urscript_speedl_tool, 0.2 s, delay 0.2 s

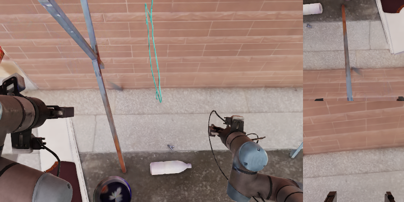R 293 896 368, -3 78 63, 99 8 -6, 60. L -286 593 296, 2 88 48, -100 1 2, 88. Camera 1631, 0 87 49, 100 0 0

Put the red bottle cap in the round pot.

speedl(in_tool([-0.027, 0.164, 0.232, -0.09, -0.24, 0.08]), a=5) # right
rq_move(80) # right
speedl(in_tool([0.000, 0.000, 0.000, 0.00, 0.00, 0.00]), a=5) # left
rq_move(0) # left
